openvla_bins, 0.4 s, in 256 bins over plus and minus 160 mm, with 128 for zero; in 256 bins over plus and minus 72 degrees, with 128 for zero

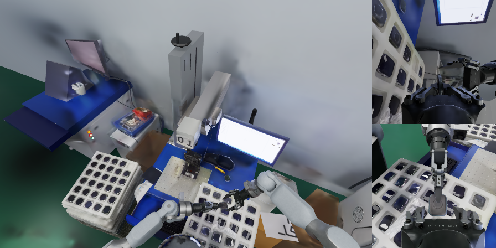R 223 461 1125, -63 59 50, -15 -73 67, 62. L 200 467 1125, 98 1 22, 16 -69 -70, 11. Camera 1295, -1 -68 -73

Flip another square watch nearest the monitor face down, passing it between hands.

128 128 128 128 128 128 154 128 128 128 128 128 128 0
